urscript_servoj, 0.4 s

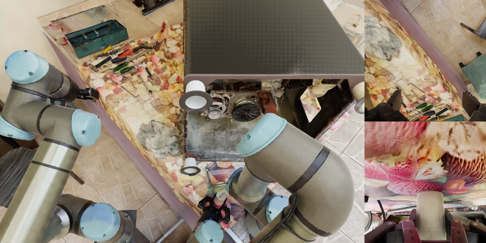R joints 43 -98 -144 -92 76 174, 106 -134 40, 76 -48 -43, 53 85 1, 42. L joints 73 -126 113 -103 -81 -14, 372 379 405, 45 3 -89, -2 100 3, 88. Camera -154 37 1009, 57 -2 -82, -4 -100 0
servoj([0.7432, -1.7170, -2.5089, -1.6042, 1.3349, 3.0413]) # right
rq_move(132) # right
servoj([1.2762, -2.2028, 1.9733, -1.7980, -1.4199, -0.2518]) # left
rq_move(0) # left

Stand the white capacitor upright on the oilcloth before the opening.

rq_move(38) # right
